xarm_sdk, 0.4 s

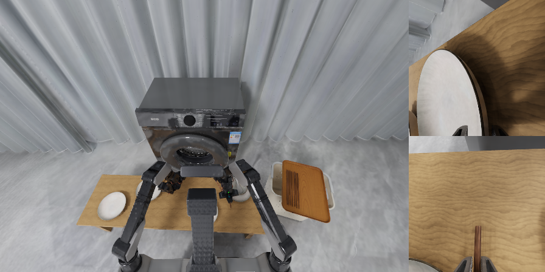R 269 -162 337, -32 -16 -93, -10 99 -14, 3. L 354 307 329, 13 70 -71, -12 -70 -71, 17. Camera -90 -29 1393, 66 2 -75, 0 -100 -3
right.set_servo_cartesian([268.9, -161.6, 337.4, -171.7, -19.7, -176.9])
right.set_gripper_position(31)
left.set_servo_cartesian([353.7, 307.1, 328.8, -134.8, -0.6, -10.3])
left.set_gripper_position(158)

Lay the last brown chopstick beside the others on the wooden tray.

right.set_servo_cartesian([282.0, -156.5, 375.5, -171.4, -19.8, -177.1])
right.set_gripper_position(0)
left.set_servo_cartesian([345.9, 281.5, 361.5, -135.3, -0.1, -10.2])
left.set_gripper_position(153)
